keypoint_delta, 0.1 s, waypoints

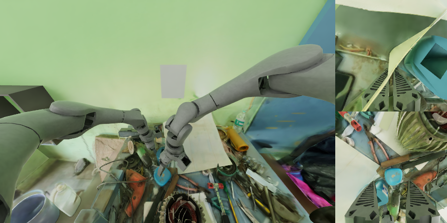R -6 570 339, -14 98 14, -71 0 -70, 111. L -97 686 525, 22 97 10, 42 -1 -91, 11. Base. Camera 702, 0 51 86, 100 1 0

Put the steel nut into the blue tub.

R500500501503501503497500496 L500500501498500506503500495 B500500500
